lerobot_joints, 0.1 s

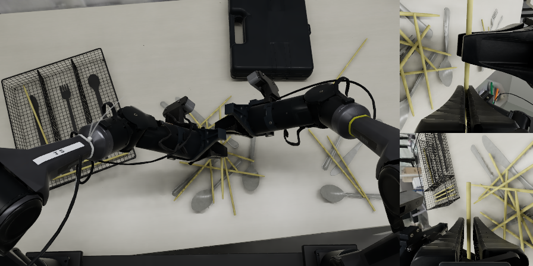R joints 13 101 -49 71 52 -38, 293 -70 132, 8 77 -63, 0 -63 -78, 10. L joints -38 106 -55 -83 39 30, 238 -62 130, 0 -78 -62, -2 -62 78, 4. Camera -2 0 849, 37 -3 -93, -3 -100 2
{"right_j1.pos": 12.5, "right_j2.pos": 101.5, "right_j3.pos": -49.1, "right_j4.pos": 71.5, "right_j5.pos": 51.6, "right_j6.pos": -37.8, "right_grip.pos": 10, "left_j1.pos": -38.0, "left_j2.pos": 105.9, "left_j3.pos": -54.7, "left_j4.pos": -82.6, "left_j5.pos": 38.7, "left_j6.pos": 29.6, "left_grip.pos": 4}

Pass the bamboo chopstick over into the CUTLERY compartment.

{"right_j1.pos": 10.7, "right_j2.pos": 99.5, "right_j3.pos": -49.4, "right_j4.pos": 67.5, "right_j5.pos": 52.9, "right_j6.pos": -35.4, "right_grip.pos": 26, "left_j1.pos": -36.7, "left_j2.pos": 103.8, "left_j3.pos": -53.7, "left_j4.pos": -78.7, "left_j5.pos": 39.4, "left_j6.pos": 27.9, "left_grip.pos": 0}
